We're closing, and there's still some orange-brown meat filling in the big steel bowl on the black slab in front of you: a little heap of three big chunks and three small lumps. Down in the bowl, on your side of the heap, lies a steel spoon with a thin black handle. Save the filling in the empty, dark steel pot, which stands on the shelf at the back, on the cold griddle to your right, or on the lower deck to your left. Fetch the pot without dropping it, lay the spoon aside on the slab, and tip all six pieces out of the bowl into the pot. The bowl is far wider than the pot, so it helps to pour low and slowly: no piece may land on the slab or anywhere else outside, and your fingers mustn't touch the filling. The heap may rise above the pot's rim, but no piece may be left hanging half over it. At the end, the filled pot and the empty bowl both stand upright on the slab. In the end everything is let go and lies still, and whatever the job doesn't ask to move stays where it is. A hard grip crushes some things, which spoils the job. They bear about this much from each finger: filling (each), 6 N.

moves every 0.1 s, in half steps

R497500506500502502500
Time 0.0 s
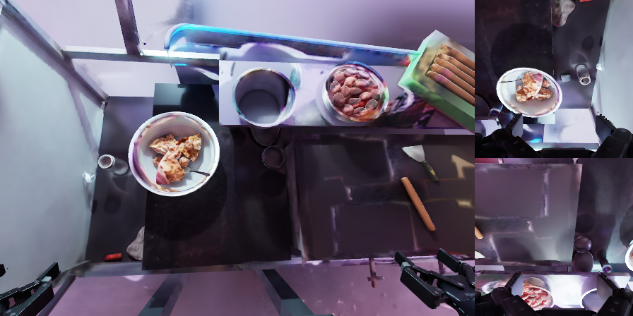C577 R603614229501588548400502499088 L418616225501588547400501501087

R487498526499508504500
R471494554495516511500
R455494587492524515500
R441502613491530521500
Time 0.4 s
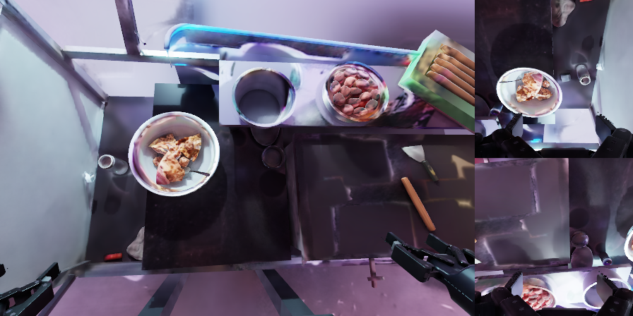C577 R597613240500589545401495510088 L418616225501588547400501501087

R432514636487538524500
R420528656485544526500
R414546671483548526500
R408570680483552526500
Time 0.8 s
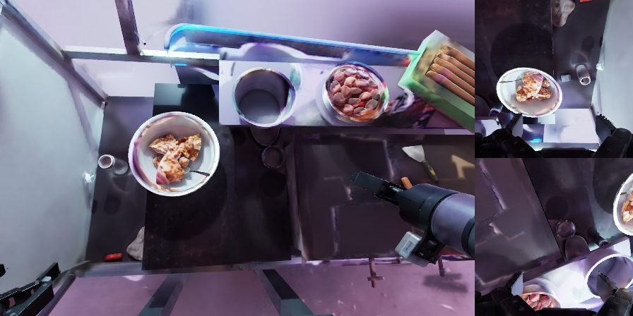C577 R583619268497593537409481538088 L418616225501588547400501501087

R406594682483554526500
R405614678483554526500
R410630670483552525500
R416640655483550521500
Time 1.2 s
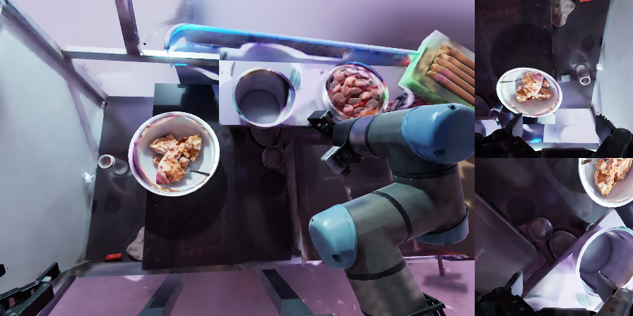C577 R566640301493596529431474568088 L418616225501588547400501501087

R426642635482546517500
R437636612484540514500
R447622588487534512500
R462596562491526509500
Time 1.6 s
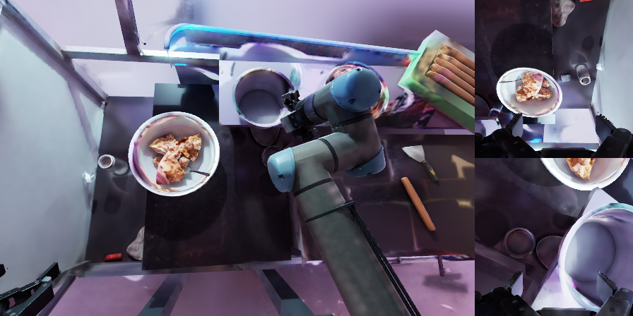C577 R556664320491597521453477585088 L418616225501588547400501501087

R477560537495516505500
R488526516496506503500
R497506505
R498502500
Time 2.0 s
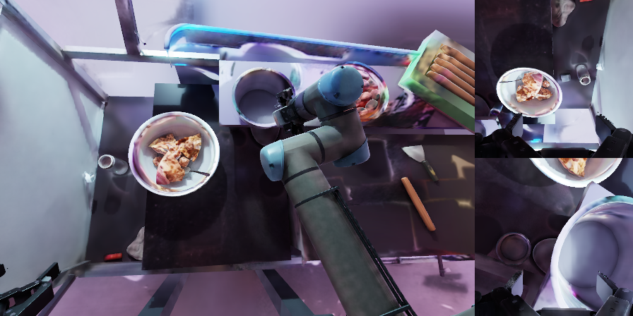C577 R554669323490597520457478588088 L418616225501588547400501501087

hold
hold
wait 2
R500510502502500500460
R500518502502500500460
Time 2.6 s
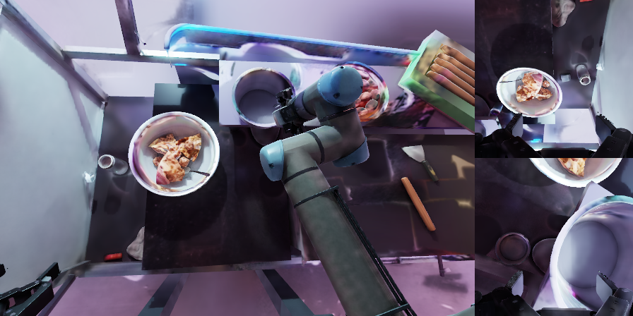C577 R553670324490597520457477587079 L418616225501588547400501501087

R502530500500500500460
R500532500500500500468
R500534502500500500484
R501532504500502500491
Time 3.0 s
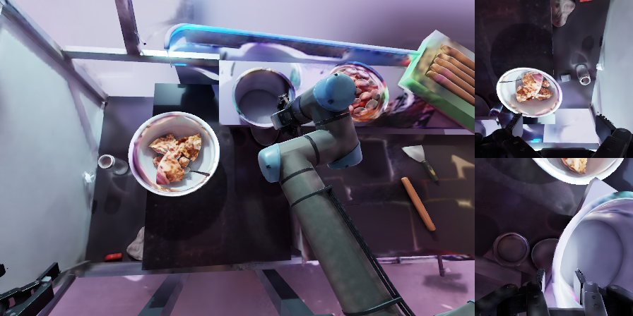C577 R553675324490597521457477587038 L418616225501588547400501501087

R499532504
R499532504
R499532504
R499530504
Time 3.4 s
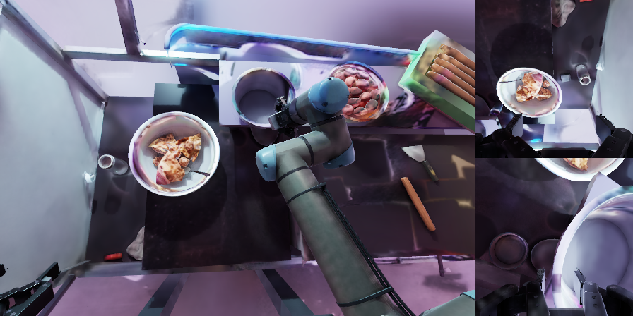C577 R553681325490597521458477588038 L418616225501588547400501501087

R500520502
R500518502
R498518502
R498522502
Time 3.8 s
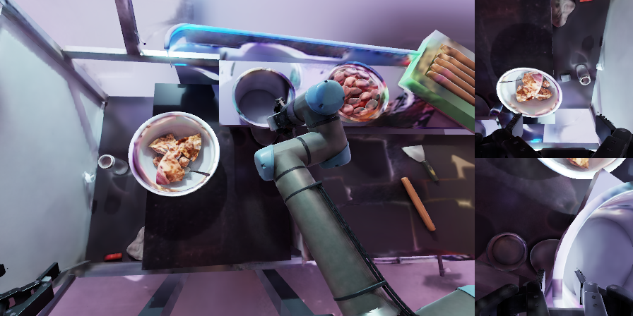C577 R553684326490597521458477588038 L418616225501588547400501501087

R500514502
R500514500
R498514502
R498514502
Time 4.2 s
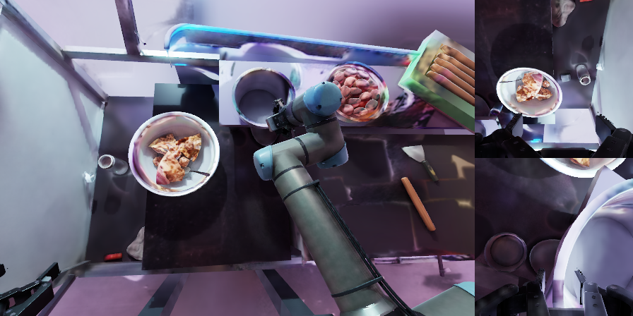C577 R553686326490597521458477588038 L418616225501588547400501501087

R498512500
R500506500500500500462
R500504498500500498462
R500502500500500498463
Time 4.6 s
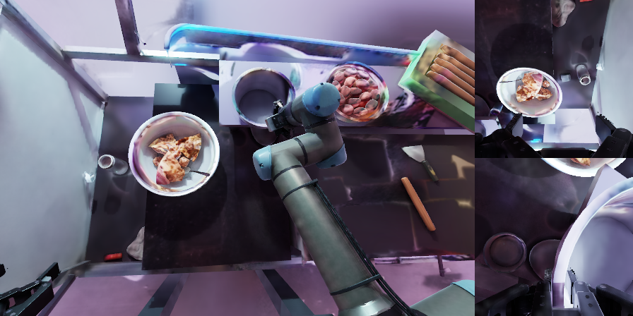C577 R553687326490597521458477588013 L418616225501588547400501501087

R500502500500500498480
R500502500500500500495
hold
hold
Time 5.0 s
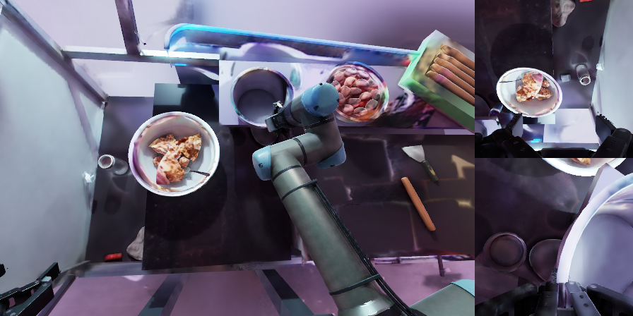C577 R553688326490597521458477588005 L418616225501588547400501501087

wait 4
R500488498
R500476498
R500466500
R499464504
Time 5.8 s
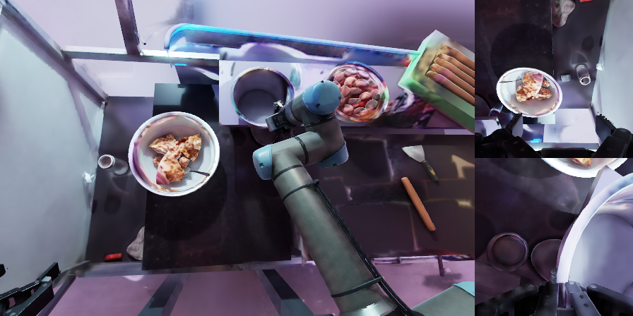C577 R553685326491598520458478588005 L418616225501588547400501501087

R499476504
R498486502
R499490504
R499490504
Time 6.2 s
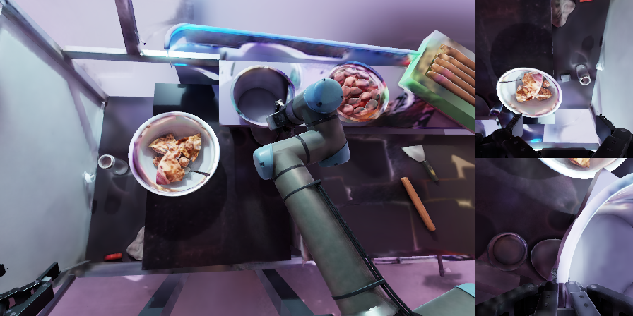C577 R553684326491598520458478588005 L418616225501588547400501501087

R499492504
R500494502
hold
hold
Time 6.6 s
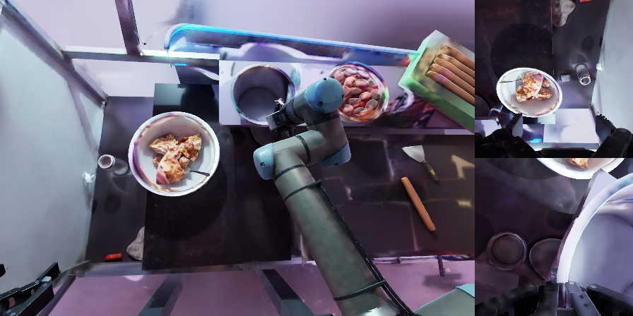C577 R553683326491597521458477588005 L418616225501588547400501501087

hold
hold
R500500488500496500496
R500498458498484500496
R503496415498468498496
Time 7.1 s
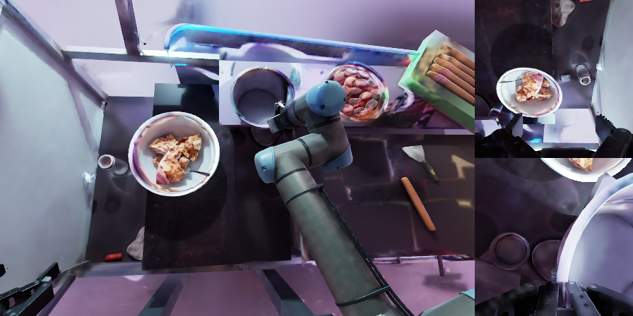C577 R553682322489597520453478585005 L418616225501588547400501501087

R505496374498454498496
R511500345498444498496
R515506326498440500496
R516514324498440500496
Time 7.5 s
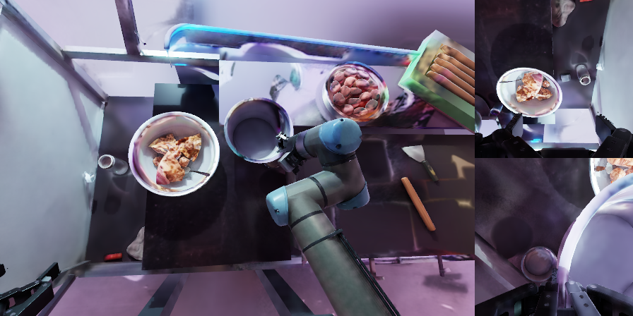C577 R555682294484598514427479564005 L418616225501588547400501501087

R518518338500448502496
R516518369500458502496
R510514414500472502496
R503508459500486500496
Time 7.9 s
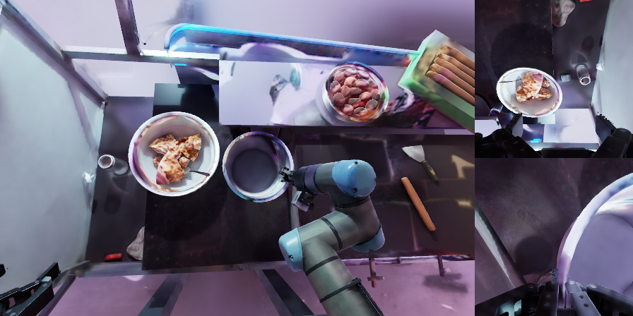C577 R557685273480598510413478545005 L418616225501588547400501501087

R500504488
hold
R500504498
R500504498
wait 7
R481524493500490500496
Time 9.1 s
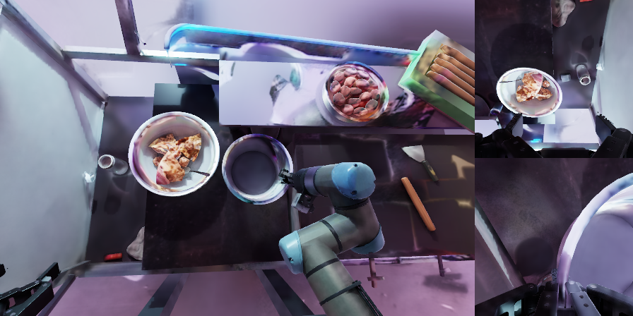C577 R557685272480598510413478544005 L418616225501588547400501501087

R433582465500466500496
R376652422498434500496
R348698375498412500496
R360700346500406500496
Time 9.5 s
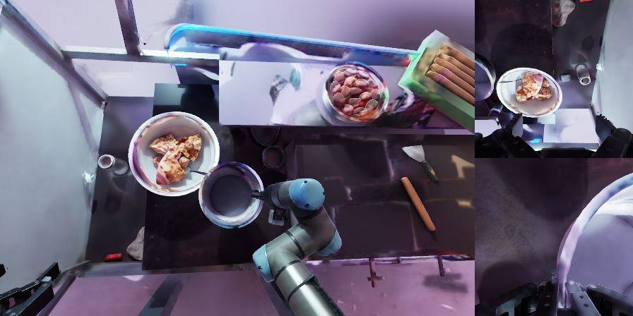C577 R536712256478598501403478505005 L418616225501588547400501501087

R394668345500416500496
R438608387500442500496
R475548447500472502496
R494510489500494502496
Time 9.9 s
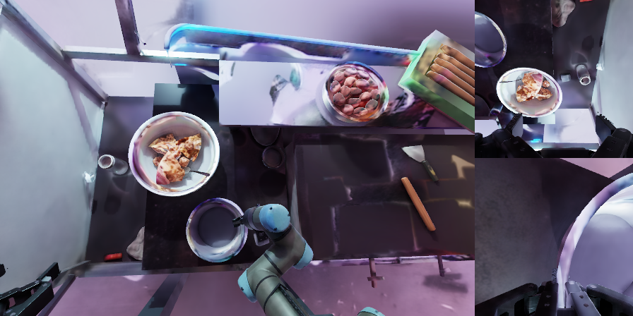C577 R525731238478597494406477473005 L418616225501588547400501501087

R500500500
hold
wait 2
R502506502
R502512502
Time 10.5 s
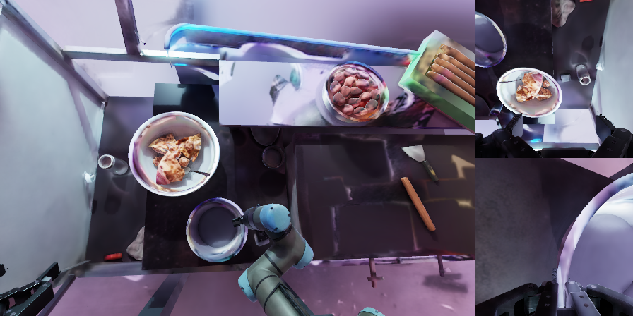C577 R525731238478597493406477474005 L418616225501588547400501501087

R502516502
R502516500
R500516500
R500514500
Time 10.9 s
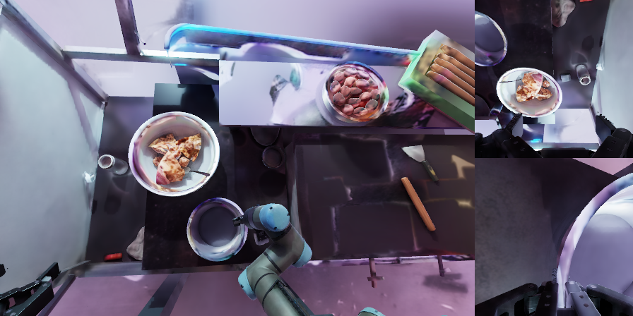C577 R525734238478597493406477474005 L418616225501588547400501501087

R500508500
hold
R500500500500500500540
R500500500500500500540
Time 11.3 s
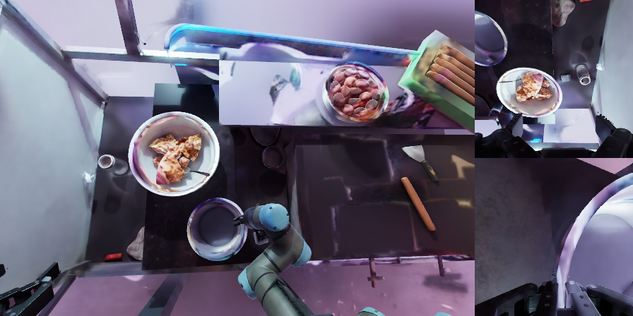C577 R525735238478597493406477474011 L418616225501588547400501501087

R500500500500500500540
R500502500500500500533
R500502500500500500520
R500502500500500500507
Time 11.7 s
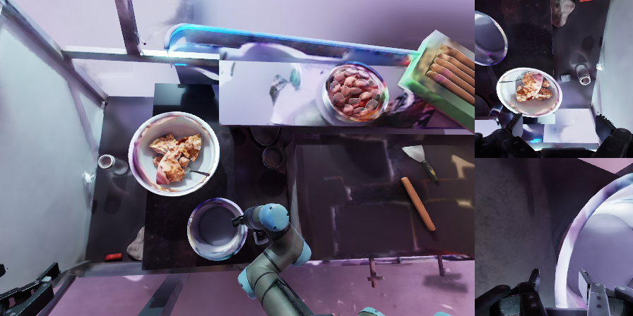C577 R525735238478597494406477474050 L418616225501588547400501501087

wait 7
R504488499
R506476501
R508466503
R506464503
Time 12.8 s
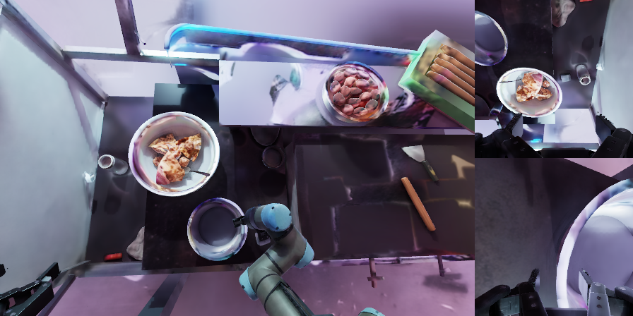C577 R526731238478597493406477474051 L418616225501588547400501501087

R505468503
R503468504
R505468505
R505464505
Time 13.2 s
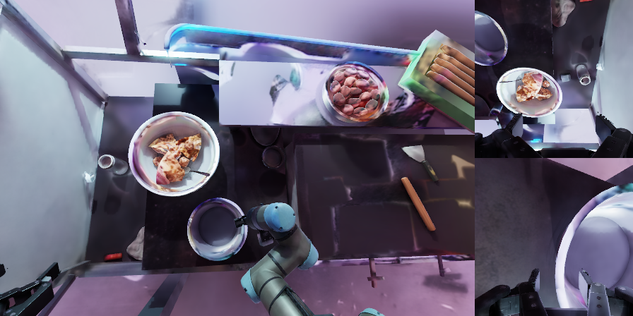C577 R527726239478597493406477474051 L418616225501588547400501501087

R506464503
R505470503
R503482504
R498492502
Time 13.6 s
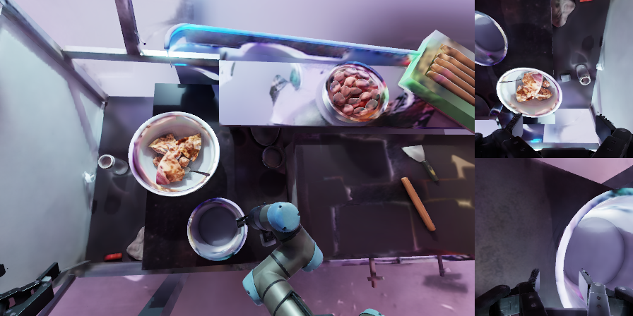C577 R528722239478597493406477474051 L418616225501588547400501501087

R498496500
R498496500
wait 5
R498500502
R495498507500504498500
R488498514497510496500
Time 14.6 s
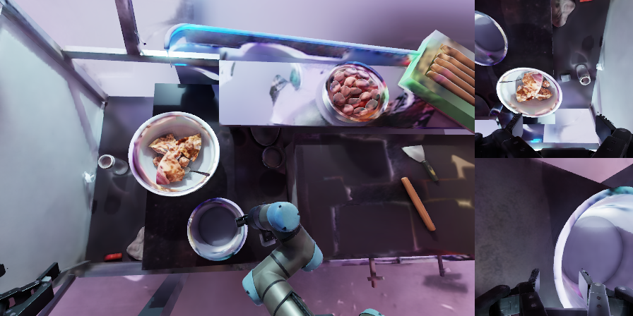C577 R527721240478597494406477475051 L418616225501588547400501501087

R483500521497518496500
R477500527495524497500
R474498532495530495500
R467498539493534493500
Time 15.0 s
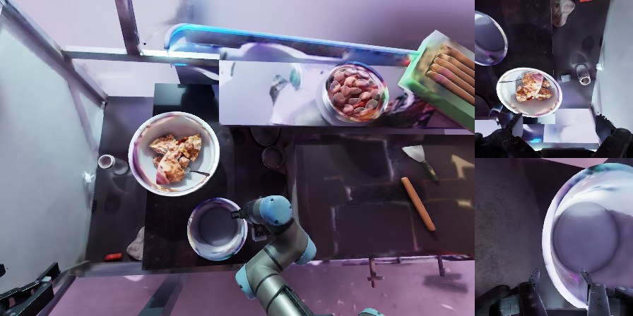C577 R523720245480598494403479491051 L418616225501588547400501501087

R463498541493538493500
R458498546493542493500
R456496546493546491500
R452496549493550491500
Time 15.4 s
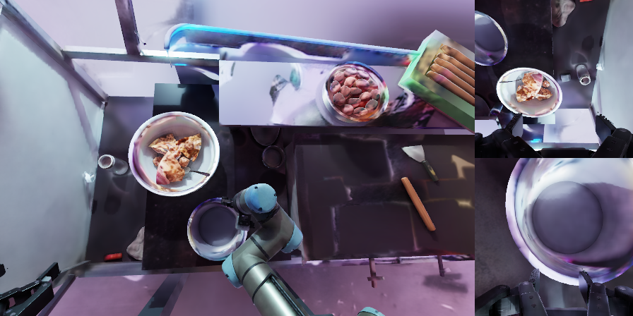C577 R515719253483598495403484518051 L418616225501588547400501501087

R450494551493552491500
R447494552493554491500
R445494552493556491500
R445494552493558491500
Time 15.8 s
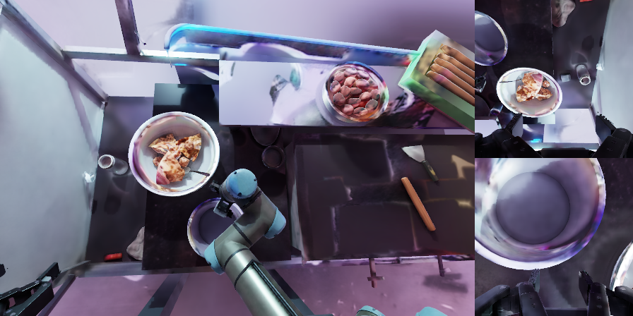C577 R505717263487599496415491551051 L418616225501588547400501501087

R444494550495558491500
R444494548495558491500
R446494546497558490500
R448494546497558490500
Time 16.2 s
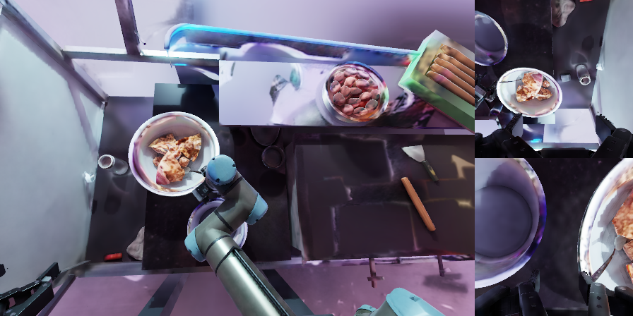C577 R495716272491600497439497579051 L418616225501588547400501501087

R449494541499556490500
R451494539499554492500
R452494535499552492500
R456496532499550494500
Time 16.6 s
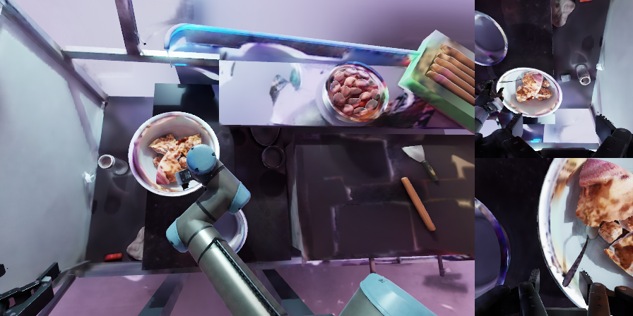C577 R486714279495600499469500595051 L418616225501588547400501501087

R457496528499546494500
R463498525499542494500
R467496523499538494500
R472498520501534496500
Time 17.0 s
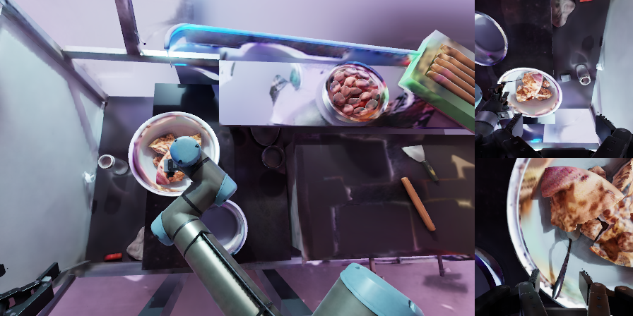C577 R479712283498600499495501600051 L418616225501588547400501501087

R476498517501528496500
R482502513501522496500
R485502508500516498500
R493504505500510498500
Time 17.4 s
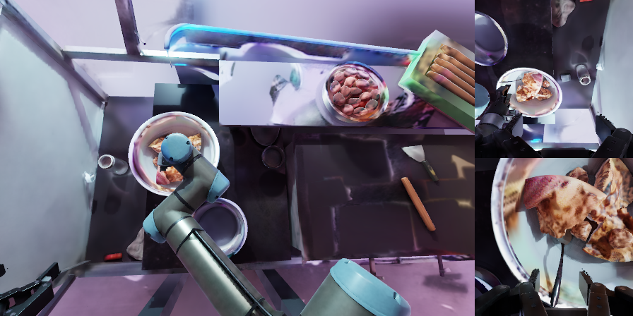C577 R476712285500600500509500600051 L418616225501588547400501501087

R496504503
R500504500
R500504500
R502504500
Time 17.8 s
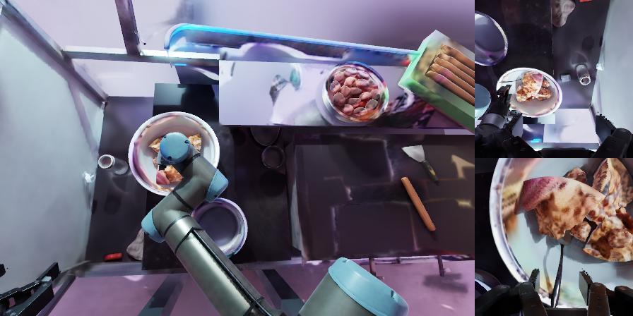C577 R476712286500600500510500600051 L418616225501588547400501501087

R502504500
hold
hold
hold
R502510502499504496476
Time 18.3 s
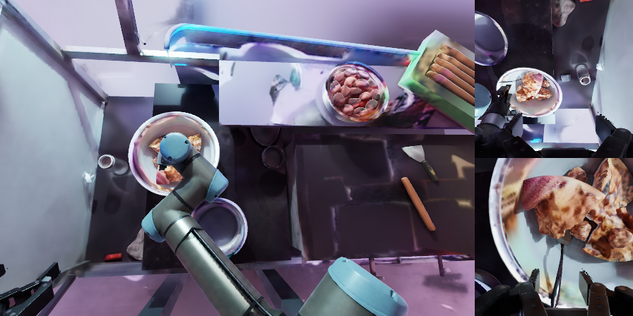C577 R476712286501600500510500599050 L418616225501588547400501501087

R503518504499508492476
R503526506498514488477
R501526504498516486493
R501528504496516484500
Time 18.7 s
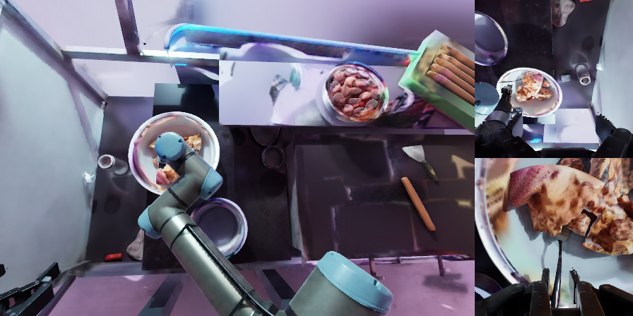C577 R477717286508600498518500598026 L418616225501588547400501501087

R501528504496516484500
R503528506496516484500
R503528506498516486500
R501528504498510488500
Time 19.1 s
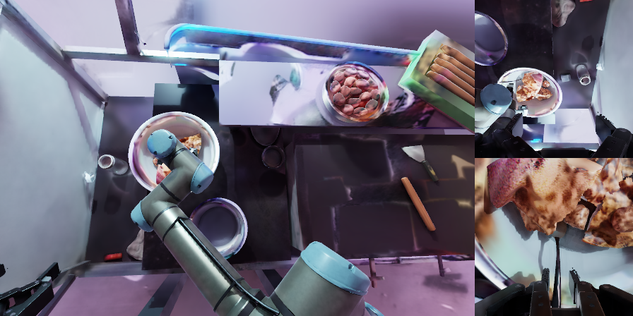C577 R477722287517598495528500596026 L418616225501588547400501501087

R500528502499506492500
R500528500499502494500
R500528500499500494500
R498528498
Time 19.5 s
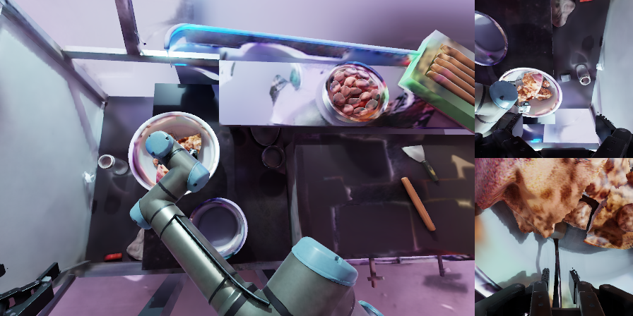C577 R477727287521598494529500596026 L418616225501588547400501501087

R498528500497500494500
R498528500
R500528500497500494500
R500524498
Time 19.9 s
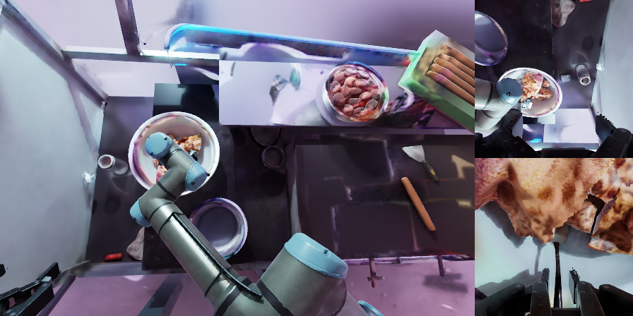C577 R477733287524597493529500596026 L418616225501588547400501501087

R500522500
R498518500
R500518500
R500512500
